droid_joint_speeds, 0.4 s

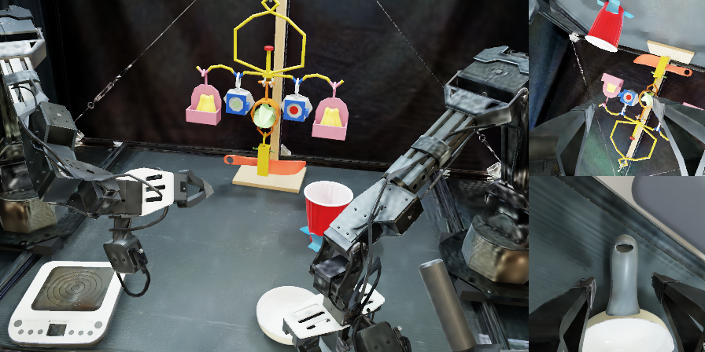R joints 40 22 11 -2 56 -84, -267 -144 25, 1 1 -100, -59 81 0, 54. L joints -50 15 8 61 90 37, -157 81 224, 70 -56 -44, 40 82 -41, 54. Camera -808 -98 618, 88 9 -47, 12 -99 4

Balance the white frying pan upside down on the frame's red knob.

[0.00, 0.00, -0.01, 0.00, 0.01, 0.01, 0.82, 0.00, 0.00, 0.00, 0.00, 0.00, 0.00, 0.12]
